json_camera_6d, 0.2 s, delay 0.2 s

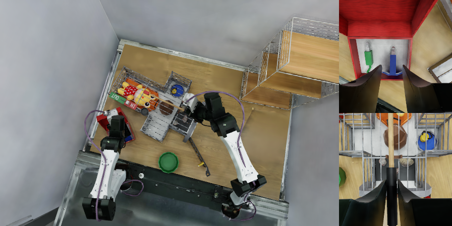R 99 -1 916, -65 -17 74, 45 -87 19, 18. L -260 99 1036, -21 -26 94, 91 -40 10, 36. Camera 1117, 0 -19 -98
{"right": {"position": [0.099, -0.001, 0.916], "rotation": [-0.612, -0.455, -0.647, 0.447, -0.874, 0.191], "gripper": 0.018}, "left": {"position": [-0.260, 0.099, 1.036], "rotation": [-0.348, -0.880, -0.322, 0.913, -0.396, 0.096], "gripper": 0.036}}

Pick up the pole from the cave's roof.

{"right": {"position": [0.098, -0.005, 0.918], "rotation": [-0.614, -0.451, -0.647, 0.447, -0.875, 0.186], "gripper": 0.000}, "left": {"position": [-0.259, 0.103, 1.040], "rotation": [-0.339, -0.884, -0.321, 0.920, -0.383, 0.084], "gripper": 0.036}}
